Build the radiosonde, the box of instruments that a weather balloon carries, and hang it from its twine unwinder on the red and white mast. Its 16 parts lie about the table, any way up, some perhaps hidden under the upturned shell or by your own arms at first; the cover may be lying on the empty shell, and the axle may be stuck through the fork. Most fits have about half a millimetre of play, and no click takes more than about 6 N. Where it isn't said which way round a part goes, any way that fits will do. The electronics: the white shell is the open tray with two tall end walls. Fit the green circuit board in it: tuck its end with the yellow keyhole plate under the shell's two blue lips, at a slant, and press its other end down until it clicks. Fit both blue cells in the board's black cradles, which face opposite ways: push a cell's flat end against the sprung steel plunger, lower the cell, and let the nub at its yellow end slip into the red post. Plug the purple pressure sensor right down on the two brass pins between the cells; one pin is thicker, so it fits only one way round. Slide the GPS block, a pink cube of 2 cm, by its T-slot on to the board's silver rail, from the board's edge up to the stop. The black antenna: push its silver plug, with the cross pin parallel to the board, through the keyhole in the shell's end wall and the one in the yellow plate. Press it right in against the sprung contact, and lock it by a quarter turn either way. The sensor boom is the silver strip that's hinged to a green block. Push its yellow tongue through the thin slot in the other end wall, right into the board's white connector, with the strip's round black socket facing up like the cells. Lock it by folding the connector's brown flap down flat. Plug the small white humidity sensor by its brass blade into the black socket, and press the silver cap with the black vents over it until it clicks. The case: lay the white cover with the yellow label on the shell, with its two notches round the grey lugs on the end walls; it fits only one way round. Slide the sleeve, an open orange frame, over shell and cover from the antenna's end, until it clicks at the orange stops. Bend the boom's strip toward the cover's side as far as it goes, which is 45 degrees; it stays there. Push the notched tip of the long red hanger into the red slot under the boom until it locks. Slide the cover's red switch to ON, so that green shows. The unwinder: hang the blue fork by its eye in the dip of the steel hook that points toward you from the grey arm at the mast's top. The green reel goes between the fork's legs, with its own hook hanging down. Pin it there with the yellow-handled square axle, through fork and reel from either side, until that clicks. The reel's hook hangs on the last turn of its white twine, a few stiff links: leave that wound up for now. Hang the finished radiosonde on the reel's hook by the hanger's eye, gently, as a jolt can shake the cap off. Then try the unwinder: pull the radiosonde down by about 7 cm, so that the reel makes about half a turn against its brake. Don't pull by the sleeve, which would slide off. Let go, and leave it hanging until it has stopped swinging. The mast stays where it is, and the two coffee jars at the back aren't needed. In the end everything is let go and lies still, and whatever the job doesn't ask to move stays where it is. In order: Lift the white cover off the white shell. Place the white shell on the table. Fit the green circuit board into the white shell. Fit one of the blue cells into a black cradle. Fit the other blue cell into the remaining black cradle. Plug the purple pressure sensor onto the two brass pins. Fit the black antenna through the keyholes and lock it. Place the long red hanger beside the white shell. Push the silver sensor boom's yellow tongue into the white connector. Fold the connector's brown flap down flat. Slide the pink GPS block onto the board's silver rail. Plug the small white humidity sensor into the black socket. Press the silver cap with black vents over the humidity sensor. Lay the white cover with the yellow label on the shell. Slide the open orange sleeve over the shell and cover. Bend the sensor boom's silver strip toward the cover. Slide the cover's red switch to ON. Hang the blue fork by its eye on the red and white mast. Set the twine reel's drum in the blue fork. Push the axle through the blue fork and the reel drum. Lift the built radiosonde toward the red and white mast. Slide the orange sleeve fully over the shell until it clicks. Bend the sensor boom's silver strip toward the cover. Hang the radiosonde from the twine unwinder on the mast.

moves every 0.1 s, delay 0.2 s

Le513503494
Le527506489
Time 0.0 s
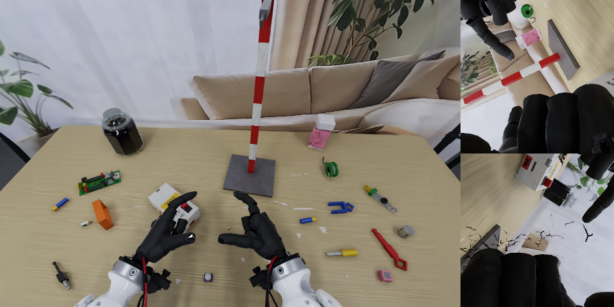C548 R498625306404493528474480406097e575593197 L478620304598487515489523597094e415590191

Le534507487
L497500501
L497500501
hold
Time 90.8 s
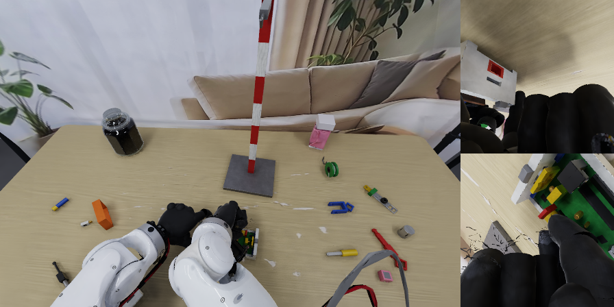C548 R503646311518598497479501402003e539596218 L475648311550586490521500598069e423596203

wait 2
R500492499
R500483498
R498480493500500500540
R497484486500500500540
R497492489500500500524
R499498495500500500507
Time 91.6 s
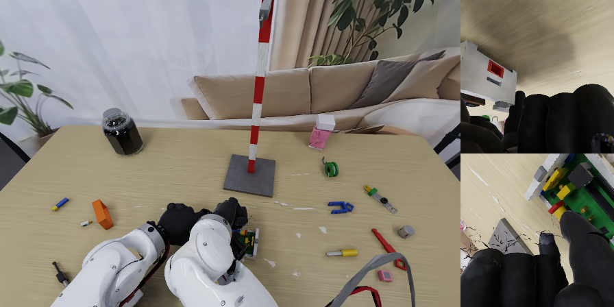C548 R503639309518598497479500402027e539597218 L475648311550586490521500598069e423596203

hold
hold
hold
hold
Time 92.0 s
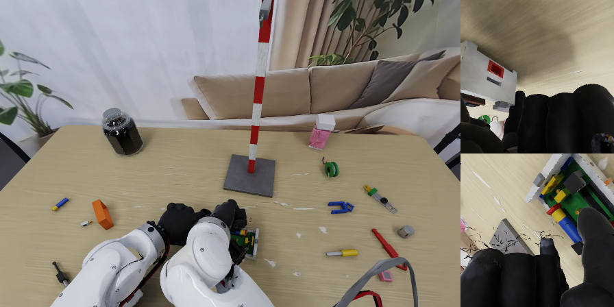C548 R503638307518598497479500402041e539597216 L475648311550586490521500598069e423596203

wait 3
L499500500500500500523
L499501500500500500523
L496502501500500500519
L495501504
L492494505
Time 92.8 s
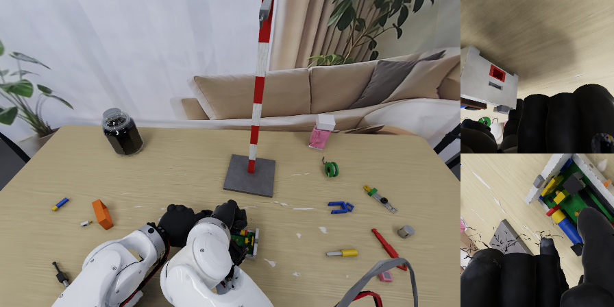C548 R503638307518598497479500402041e539597216 L475649310549586489521501598084e423596203

L490486506
L488475507
L487469506
L492477506
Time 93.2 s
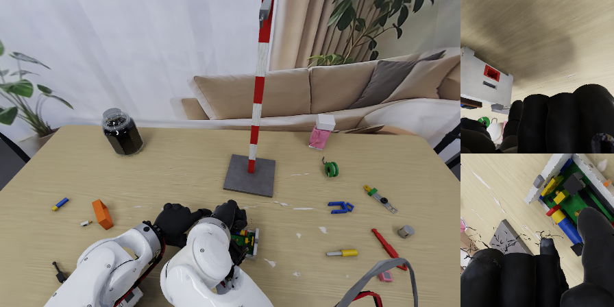C548 R503638307518598497479500402041e539597216 L472647311549586488521501598085e422595203

L496489505
L499496502
L499496503
L499496503
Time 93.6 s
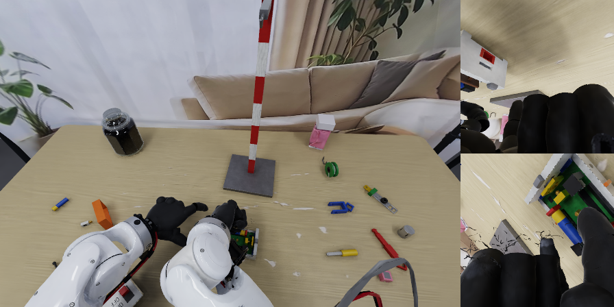C548 R503638307518598497479500402041e539597216 L470641312549586489521501598085e420595203

L499496503
L500497502
L500498502
hold
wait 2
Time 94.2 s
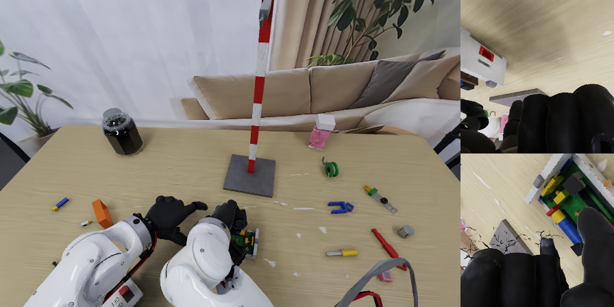C548 R503638307518598497479500402041e539597216 L470640312549586489521500598085e419595203

hold
Le486496504
Le473491508
Le468488512
L501501498e467486514
L500502499e465483516
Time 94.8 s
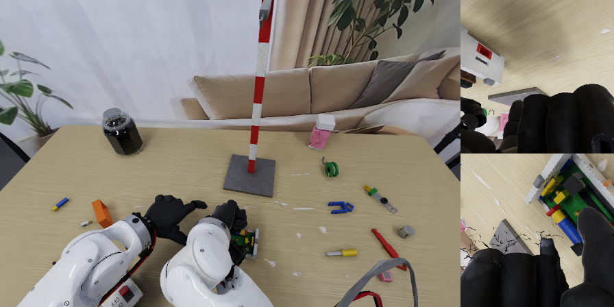C548 R503638307518598497479500402041e539597216 L470640313550586490521500598085e414593205

L498502499e463480519
L497503498e463477522
L496504498e464474523
L495504498e466473526
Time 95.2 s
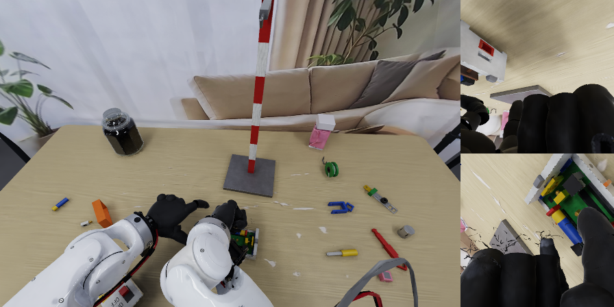C548 R503638307518598497479500402041e539597216 L471639313550586490522499598085e404588210

L494504498e473476521
L493504498
L494503498
L494502499
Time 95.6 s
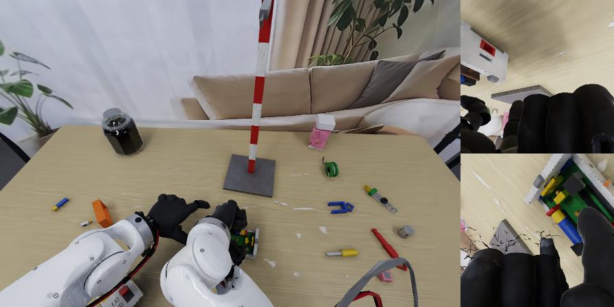C548 R503638307518598497479500402041e539597216 L471639313550586489522499597085e396582216

L497501500
L498501500
hold
hold
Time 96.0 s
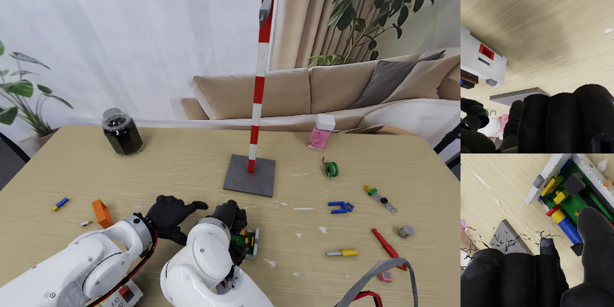C548 R503638307518598497479500402041e539597216 L470640312550586489521500598085e394580218

hold
hold
L486494503499496502460
L473488506498491504460
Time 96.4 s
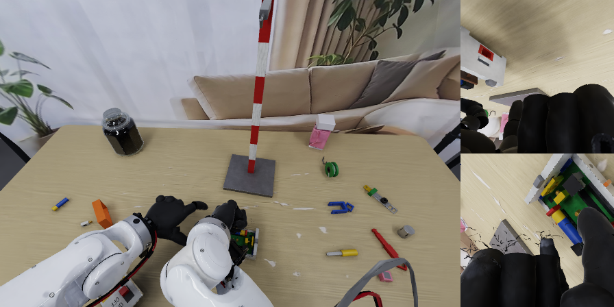C548 R503638307518598497479500402041e539597216 L470640312550586489521500598085e393579218

L467485509499490505460
L480490505500494503478
L478492505499493503490
L472491505498491504500
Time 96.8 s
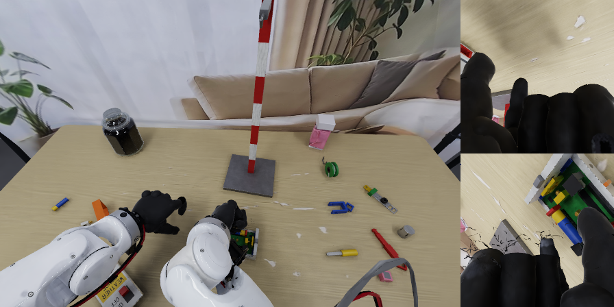C548 R503638307518598497479500402041e539597216 L460636315546588493511502599028e389576217

L465488508499490505500
L478492505500494503500
L478494505499493503500
L472494506498491504500
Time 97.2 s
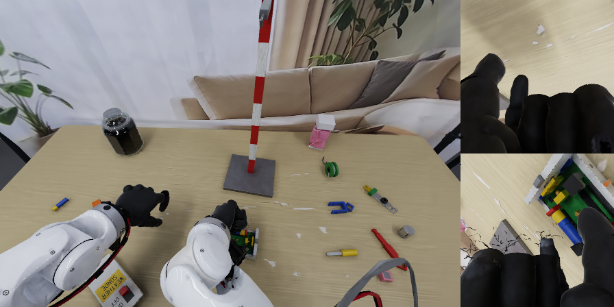C548 R503638307518598497479500402041e539597216 L449632318542591497499504600022e386573216

L465491509499489505500
L477494505500493503500
L478496505499493503500
L471497506498491504500
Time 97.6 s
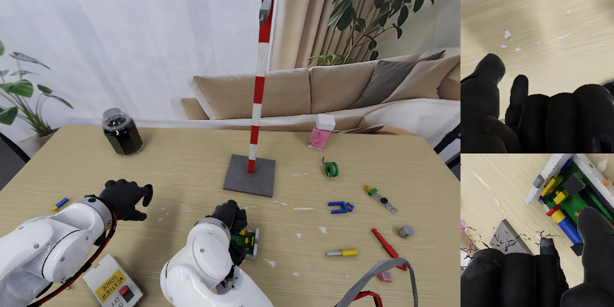C548 R503638307518598497479500402041e539597216 L438630320537593500486505599022e384570215

L464494509499489505500
L476496506500493504500
L476497506500493504500
L469498508499490504500
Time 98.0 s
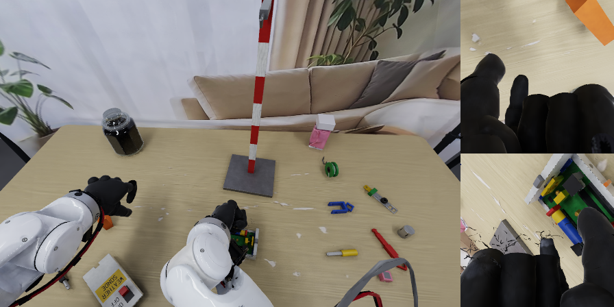C548 R503638307518598497479500402041e539597216 L427628323532595503474506596022e383568216

L462497510499489505500
L476498507499493504500
L476499507499493504500
L470501508499491504500
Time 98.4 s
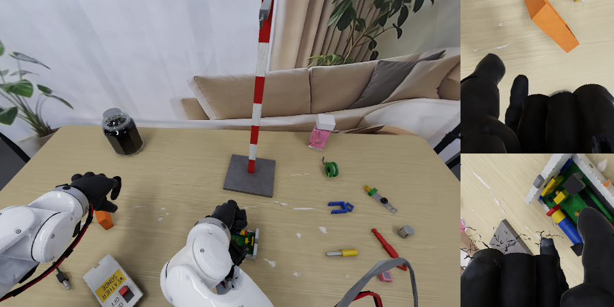C548 R503638307518598497479500402041e539597216 L416628325526596505462505592022e382567217

L464502509499489505500
L477501506499492503500
L478502506499493503500
L471504507499491504500
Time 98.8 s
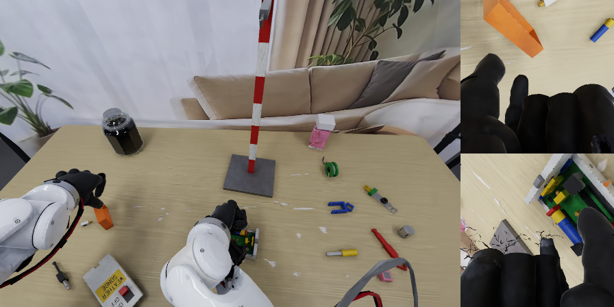C548 R503638307518598497479500402041e539597216 L404628328519598506451504587022e382567219

L464505509499489505500
L477503506499493503500
L478505506499493503500
L471507508499490505500
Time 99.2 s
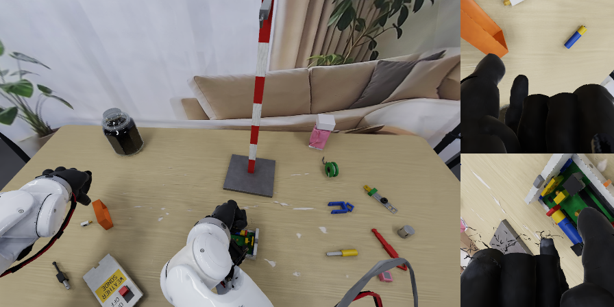C548 R503638307518598497479500402041e539597216 L393629331513599507440502580022e384568222

L465509508498489505500
L479505506499493503500
L478506506499493503500
L473510507499491504500
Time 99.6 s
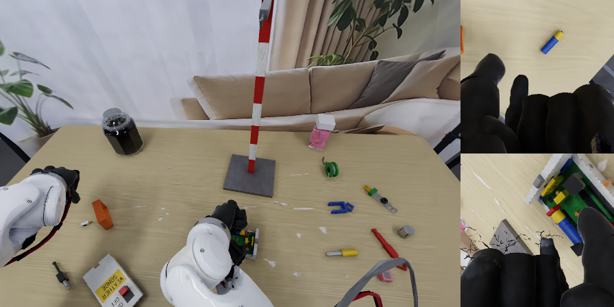C548 R503638307518598497479500402041e539597216 L382632334506600507431500572022e386570226

L468511507499490504500
L479508505499493503500
L482506505499494503500
L484507505499495502500
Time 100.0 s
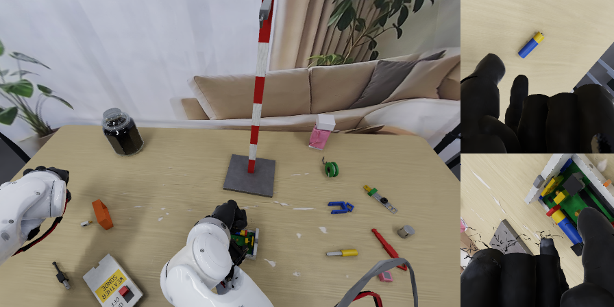C548 R503638307518598497479500402041e539597216 L371635336501600506423497564022e389571231

L484508504499495502500
L487506503499496502500
L491505502499497501500
L493504502500497501500
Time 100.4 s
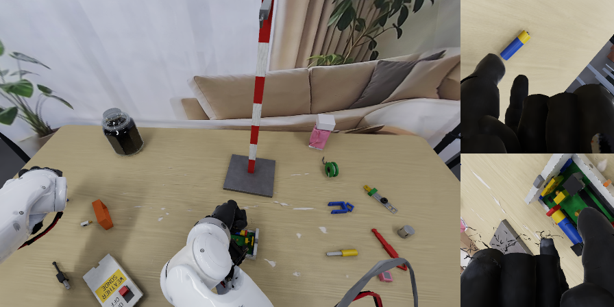C548 R503638307518598497479500402041e539597216 L365637338497600505419495559022e391572234

L494504502
L494504502500498501500
L494503502499498501500
L494503502499498501500
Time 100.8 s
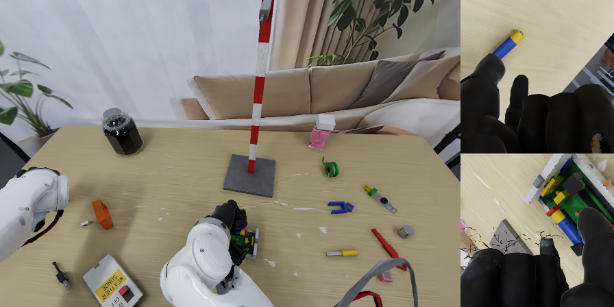C548 R503638307518598497479500402041e539597216 L361639339495600504417494555022e393573237

L496502501
hold
hold
L502501501
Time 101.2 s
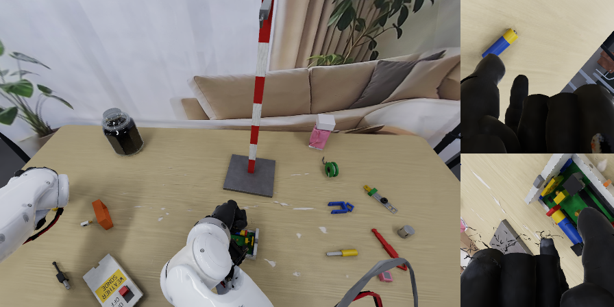C548 R503638307518598497479500402041e539597216 L359640339494600503415493553022e395573239

hold
hold
hold
hold
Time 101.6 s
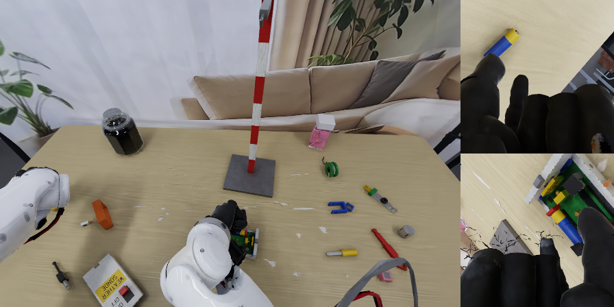C548 R503638307518598497479500402041e539597216 L360640339494600503416494553022e395573239

L496508495499500498500
L493514491497500495500
L491516489497499494500
L492511492498499496500
L494510493498499497500
L496509494
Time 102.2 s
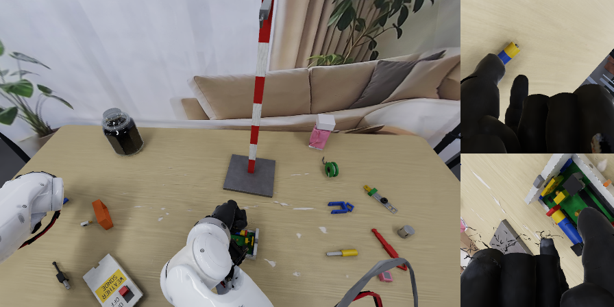C548 R503638307518598497479500402041e539597216 L358644337500600500416500554022e395573239

L497508495499499498500
L498508496
L497507496499500498500
L498507497
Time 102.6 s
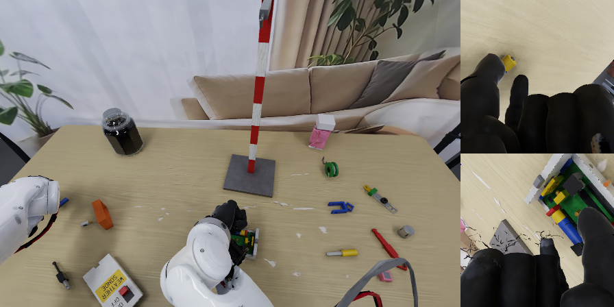C548 R503638307518598497479500402041e539597216 L356648335503600498415503553022e395574239

L498505497499499498500
L499503498
hold
hold
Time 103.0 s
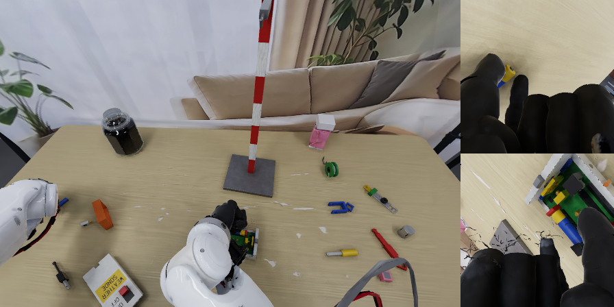C548 R503638307518598497479500402041e539597216 L355650334505600497416506553022e395574239

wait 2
L501502500
L501503500
L500504500
L500503500
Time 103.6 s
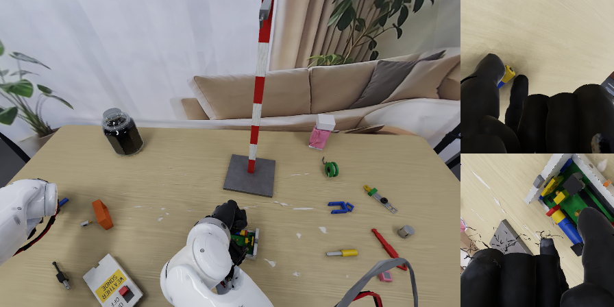C548 R503638307518598497479500402041e539597216 L355650334505600497415506553022e395574239

L500502500
hold
hold
hold
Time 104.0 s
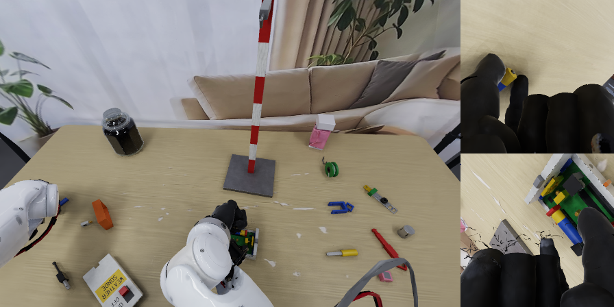C548 R503638307518598497479500402041e539597216 L355651334505600497415506553022e396574240

L501502501500500500493
L502503502500500500493
L501503501500501500483
L501501500500501500486
L500500499500500500494
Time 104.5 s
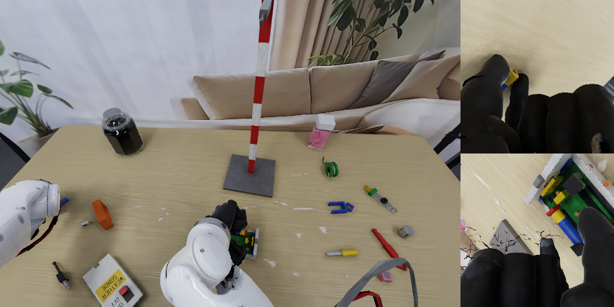C548 R503638307518598497479500402041e539597216 L356652334505600497415506553013e397574240

L500500499500500500494
L499501499499499501494
L498501499
L499500499
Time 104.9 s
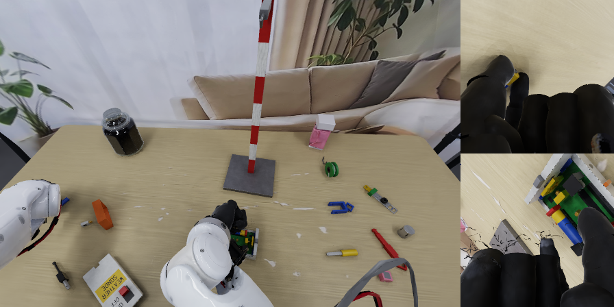C548 R503638307518598497479500402041e539597216 L356652335505600497416506553011e397575240

hold
hold
hold
hold
